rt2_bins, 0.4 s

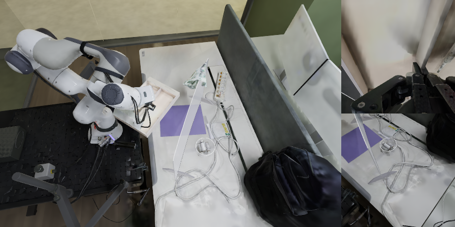R 271 -79 444, 29 45 -84, -75 66 9, 5. Camera 290 -609 1185, 9 52 -85, 98 -17 0

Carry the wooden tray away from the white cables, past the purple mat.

0 135 162 109 128 129 157 255
